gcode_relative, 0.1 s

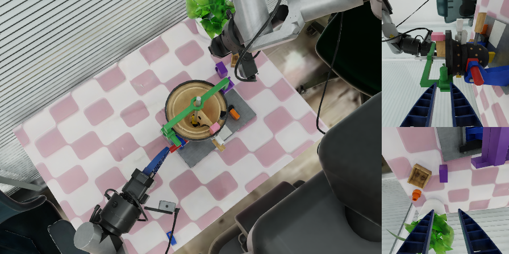R 487 -153 162, 28 -4 -96, 14 99 0, 43. L 336 160 174, 33 -94 1, 1 -1 -100, 23. Camera 153 208 1120, 20 -15 -97, -59 -81 0

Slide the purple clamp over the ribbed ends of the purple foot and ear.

T1 G91 G1 X0.8 Y1.5 Z-20.9 A0.1 B-0.1 C0.0 S42.2
T2 G91 G1 X0.0 Y0.0 Z0.0 A0.0 B0.0 C0.0 S21.9
